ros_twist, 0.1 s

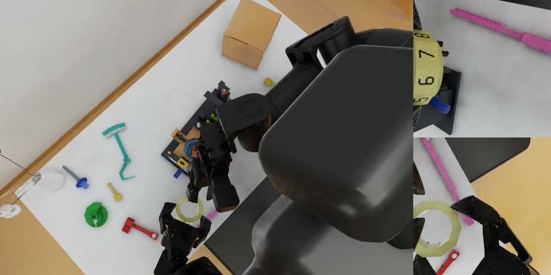R 145 132 216, -25 41 -88, 52 82 24, 28. L 151 179 168, 25 -41 -88, 92 38 9, 80. Camera 140 119 1049, 14 -14 -98, -70 -71 0

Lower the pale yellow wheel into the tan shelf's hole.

right_twist: {linear: {x: -0.006, y: 0.013, z: -0.027}, angular: {x: 0.00, y: 0.00, z: 0.00}}
right_gripper: {position: 0.029}
left_twist: {linear: {x: 0.000, y: 0.000, z: 0.000}, angular: {x: 0.00, y: 0.00, z: 0.00}}
left_gripper: {position: 0.061}
